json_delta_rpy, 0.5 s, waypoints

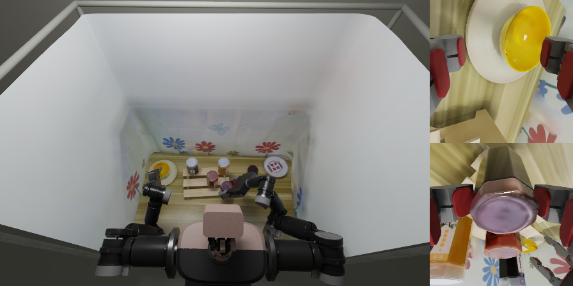R 383 -37 158, 25 40 -88, -77 63 6, 59. L 475 398 82, 52 12 -84, 82 18 54, 106. Camera -84 18 1314, 57 2 -82, 2 -100 0

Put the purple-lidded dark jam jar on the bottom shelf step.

{"right": {"position": {"x": 3.7, "y": 9.1, "z": -18.9}, "rotation": {"roll": 0.0, "pitch": 0.0, "yaw": -3.0}, "grip": 0.09}, "left": {"position": {"x": 0.1, "y": 0.2, "z": -0.1}, "rotation": {"roll": -0.3, "pitch": 0.0, "yaw": -0.2}}}
